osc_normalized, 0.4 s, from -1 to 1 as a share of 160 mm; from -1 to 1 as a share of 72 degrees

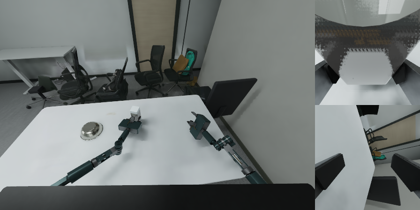R 623 -262 121, 93 22 -28, 33 -27 90, 80. L 670 174 70, 94 -23 -26, -23 -97 0, 59. Base. Camera 105 1 775, 71 0 -70, -1 -100 0

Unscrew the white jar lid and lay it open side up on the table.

[-0.119, 0.414, 0.149, -0.418, -0.273, 0.233, -1.00, -0.320, -0.293, 0.075, -0.003, 0.006, -0.135, 0.54, 0.000, 0.000, 0.000]
